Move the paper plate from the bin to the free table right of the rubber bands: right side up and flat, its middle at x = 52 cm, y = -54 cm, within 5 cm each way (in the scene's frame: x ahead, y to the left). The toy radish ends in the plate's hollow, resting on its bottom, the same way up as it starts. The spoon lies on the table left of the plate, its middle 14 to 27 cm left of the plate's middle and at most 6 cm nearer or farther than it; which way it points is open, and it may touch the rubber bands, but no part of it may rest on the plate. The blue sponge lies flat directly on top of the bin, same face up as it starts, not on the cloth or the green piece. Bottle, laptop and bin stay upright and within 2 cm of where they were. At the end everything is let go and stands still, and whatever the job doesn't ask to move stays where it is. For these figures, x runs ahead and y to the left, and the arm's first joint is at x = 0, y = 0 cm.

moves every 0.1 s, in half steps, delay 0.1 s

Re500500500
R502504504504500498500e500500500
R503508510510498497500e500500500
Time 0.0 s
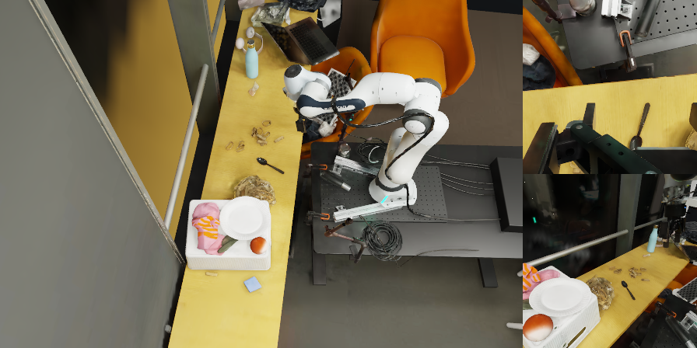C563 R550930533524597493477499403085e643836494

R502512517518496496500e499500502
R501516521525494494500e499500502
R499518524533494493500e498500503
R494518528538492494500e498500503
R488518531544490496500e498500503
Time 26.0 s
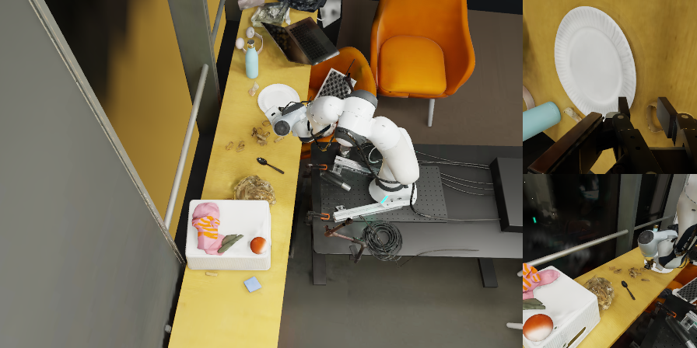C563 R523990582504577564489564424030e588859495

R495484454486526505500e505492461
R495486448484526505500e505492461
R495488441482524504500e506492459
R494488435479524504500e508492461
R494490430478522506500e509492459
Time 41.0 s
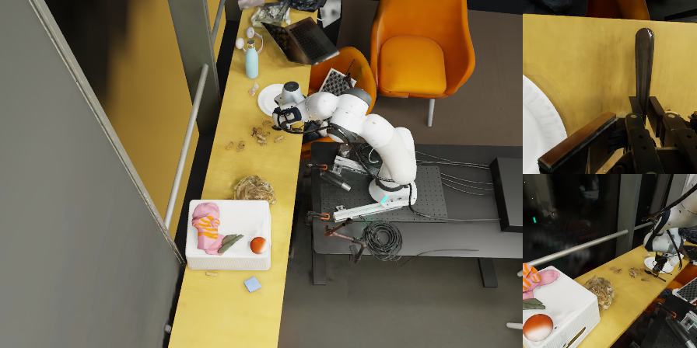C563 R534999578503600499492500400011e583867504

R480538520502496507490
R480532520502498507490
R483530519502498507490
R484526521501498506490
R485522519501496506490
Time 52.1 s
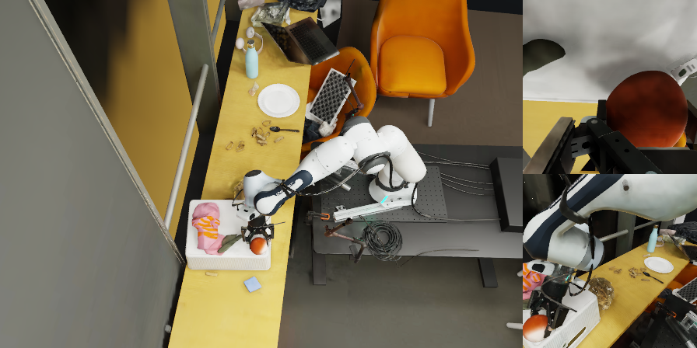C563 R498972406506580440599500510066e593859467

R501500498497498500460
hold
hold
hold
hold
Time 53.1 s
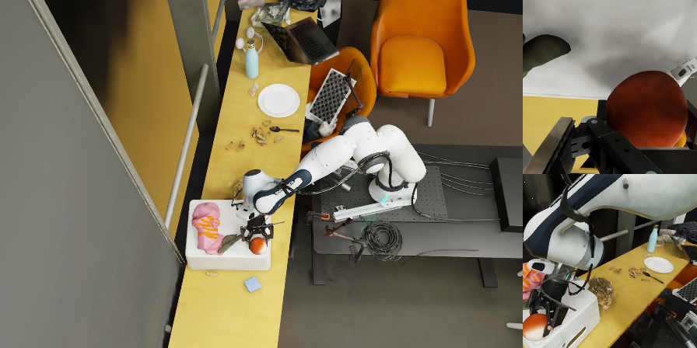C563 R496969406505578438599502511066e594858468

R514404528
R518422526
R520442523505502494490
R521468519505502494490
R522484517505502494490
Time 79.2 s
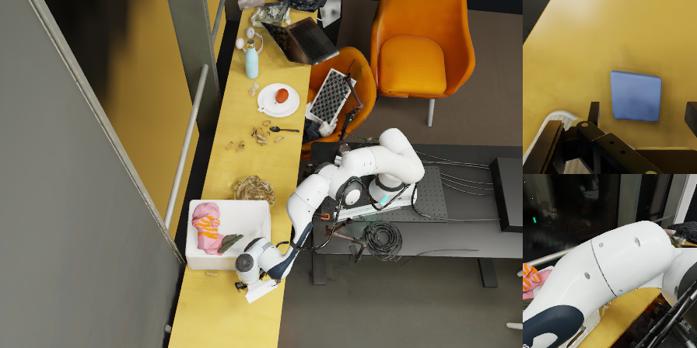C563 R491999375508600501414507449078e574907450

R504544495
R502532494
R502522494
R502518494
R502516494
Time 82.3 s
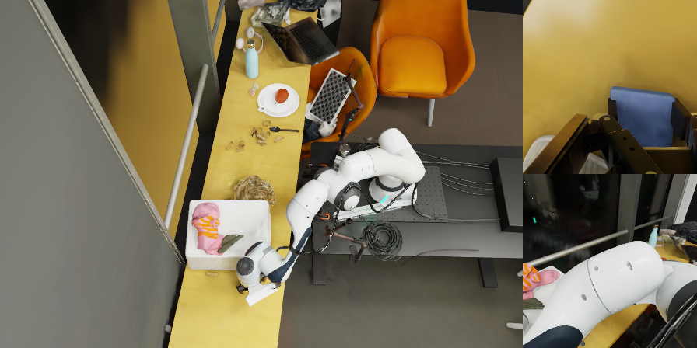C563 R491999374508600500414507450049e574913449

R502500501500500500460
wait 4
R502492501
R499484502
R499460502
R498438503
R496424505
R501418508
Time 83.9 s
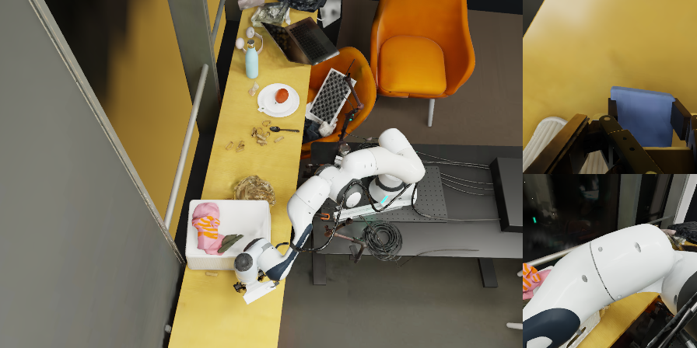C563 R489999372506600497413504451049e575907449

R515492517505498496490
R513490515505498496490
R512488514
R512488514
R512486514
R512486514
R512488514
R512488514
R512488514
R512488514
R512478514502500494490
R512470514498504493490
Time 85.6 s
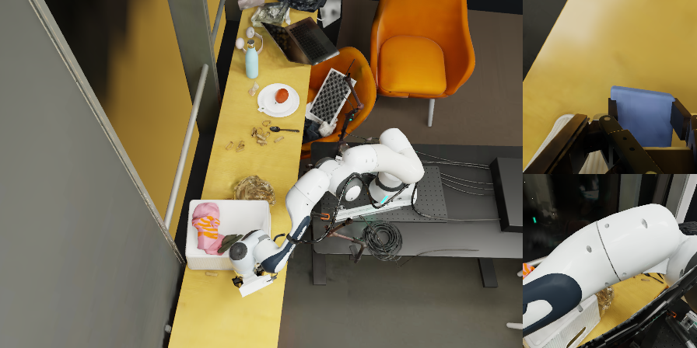C563 R489990374516597484409508460049e573898457

R516338525454542462490
R520352533454542462490
R523368538455542463490
R523404558478540473490
R519430573498540483490
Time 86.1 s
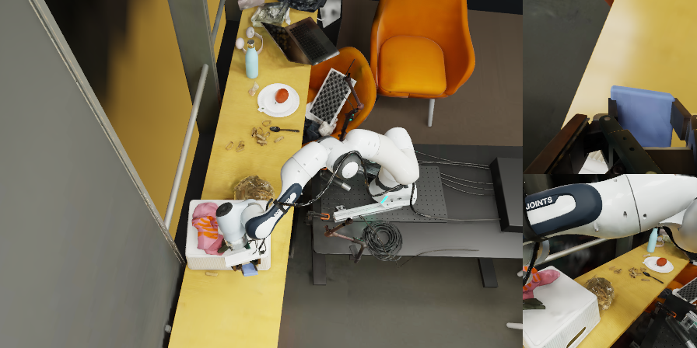C563 R489963381528582450404520479049e573883472

R517462602525540497490
R519480623542542505490
R518498653554544509490
R516508676561544512490
R513514682563544513490
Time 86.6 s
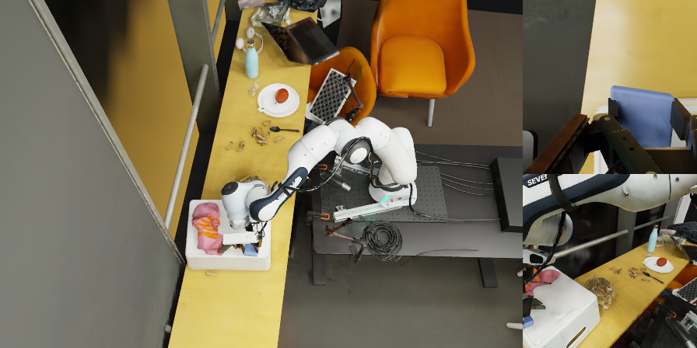C563 R489959403518591462403522507049e581868480

R513516677560542514490
R512524641553536513490
R512532613547532514490
R509546570531520512490
R507556540518512509490
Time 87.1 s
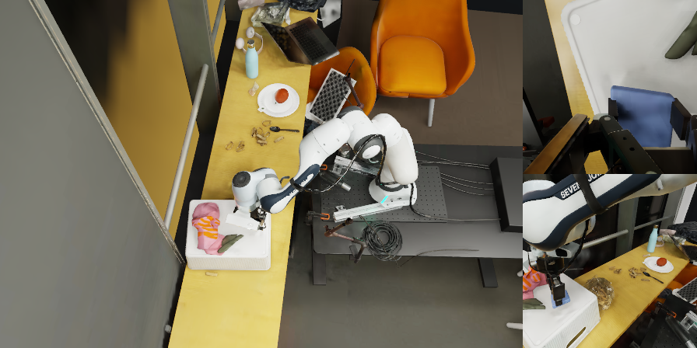C563 R490963430508599487406512531049e590858480

R505552516511506506490
R501544506508502506490
R495534496506502505490
R491528488505500506490
R490524487504500505490
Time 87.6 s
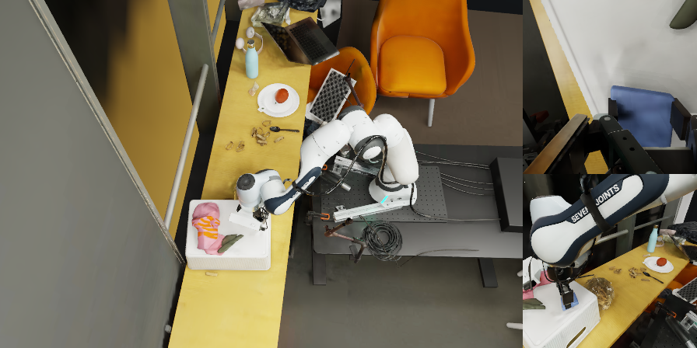C563 R492971435507599492407509536049e591858480

R490522487504500505490
R489518489
R487514487504500505490
R488512486504500505490
R488510486504500505490
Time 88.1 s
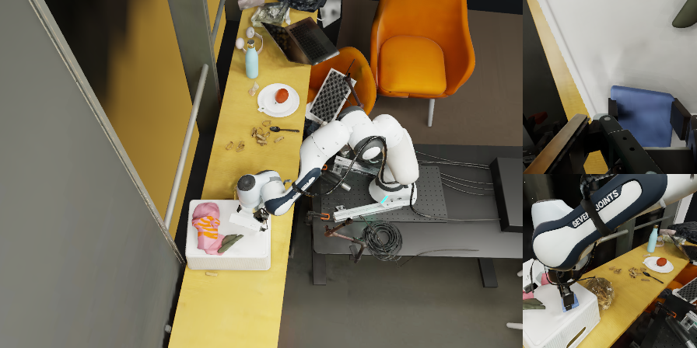C563 R492973435507599492407509536049e590858480

R488510486
R488510486
R490510487
R490510487
R490510487
R488510486
R488510486
R491510485
R491508488
R492506491
R493506492
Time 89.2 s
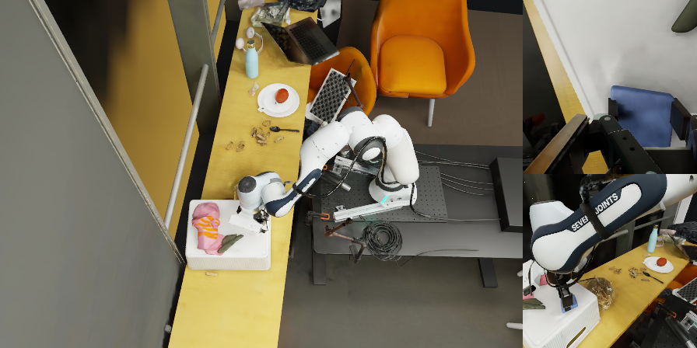C563 R492973434505600493407507536049e590858479

R495504494
R494502495
R495500496
R495500496
R495500496
R495500496
R495500496
R495500496
R495500496
R496500495
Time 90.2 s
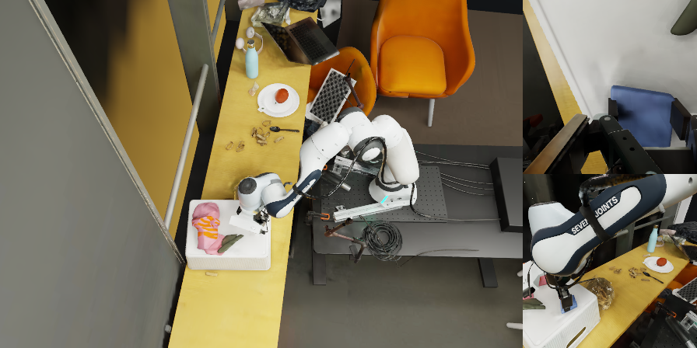C563 R491974434504600494407506536049e590859479

R496500495
R498500496
hold
hold
R502500501500500500530
R502498501500500500530
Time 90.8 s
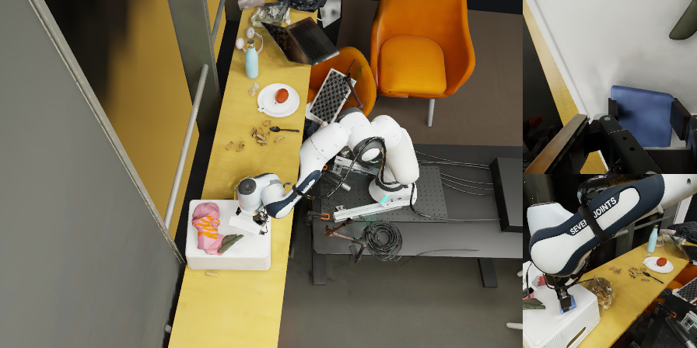C563 R491974433504600494407506536049e589859479

R502498501500500500530
R502498501500500500523
R502498501500500500514
R502498501500500500506
hold
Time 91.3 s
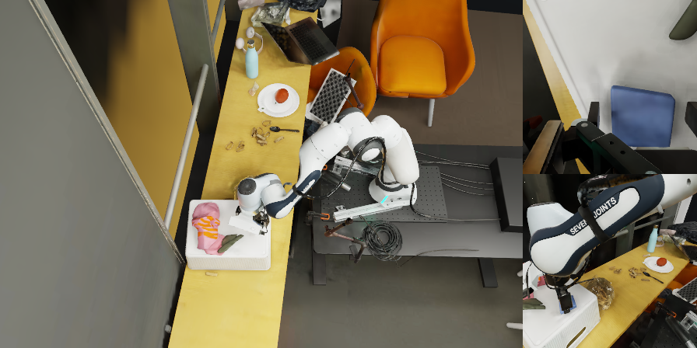C563 R491974433504600494407506536078e589859479

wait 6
R500490503
R500480503
R499458504
R501440506
R504416508
R507400510
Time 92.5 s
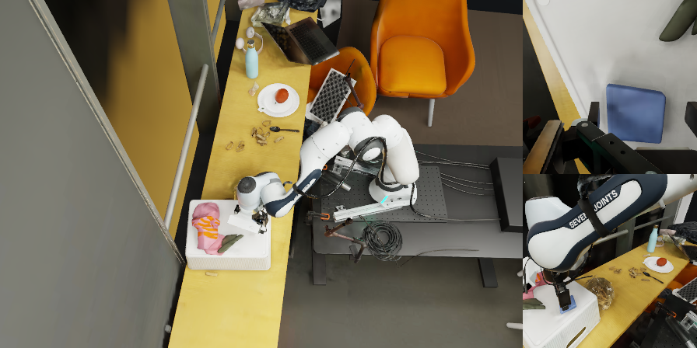C563 R489968433503600494407505536078e591857479

R508402509
R510410507
R512436504498498493500
R512456501498498493500
R512478501498498493500
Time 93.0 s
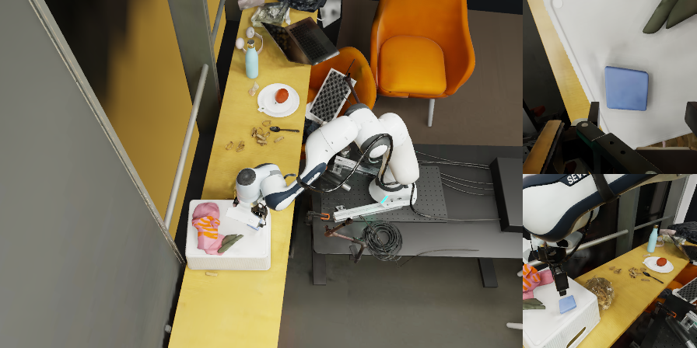C563 R489953435502600495407504537078e595854479

R510490500496498495500
R511496499496498495500
R511498499496498495500
R511498499496498495500
R511498499496498495500
R511498499496498495500
R508498499496496495500
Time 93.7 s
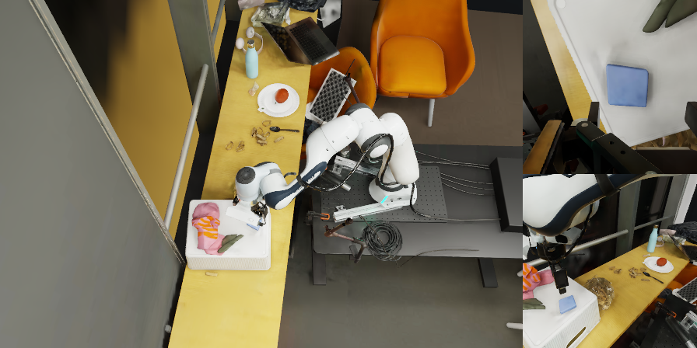C563 R489952435503600495407505537078e596854479

R506496499
R503496500
hold
hold
hold
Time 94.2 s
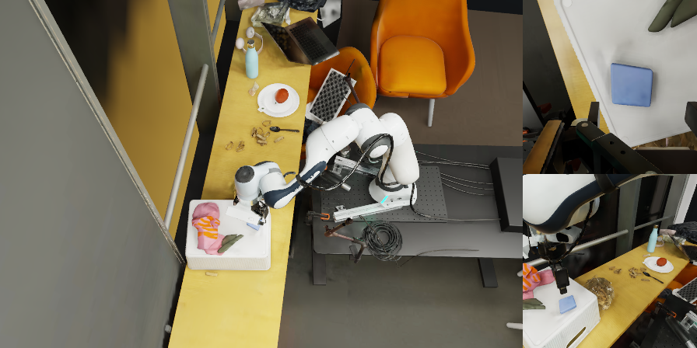C563 R490952435505600494407507536078e596854479

hold
hold
hold
hold
hold
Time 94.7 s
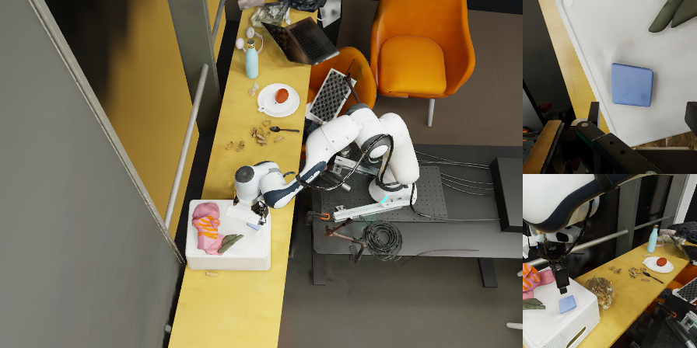C563 R490952435505600494407507535078e596854479

hold
hold
hold
hold
hold
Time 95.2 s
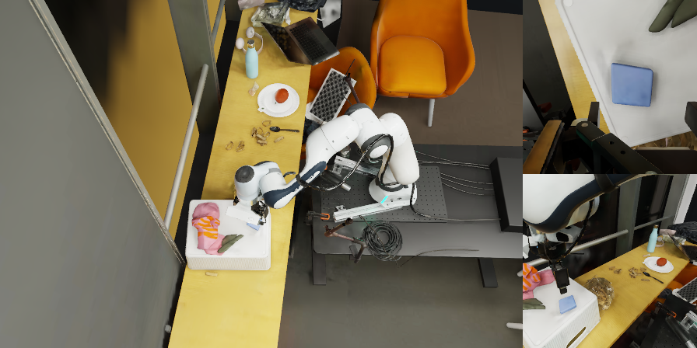C563 R490952435505600494407507535078e596854479

hold
hold
hold
hold
hold
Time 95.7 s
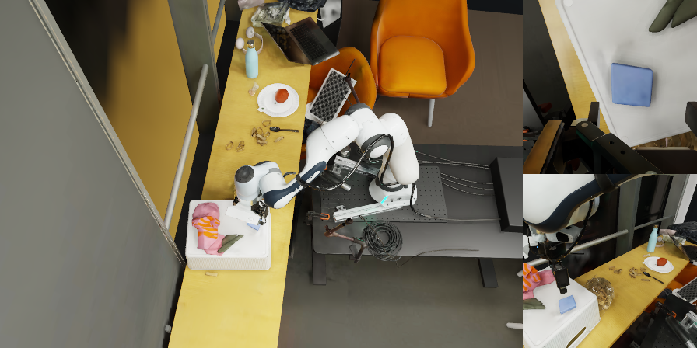C563 R490952435505600494407507535078e596854479

done
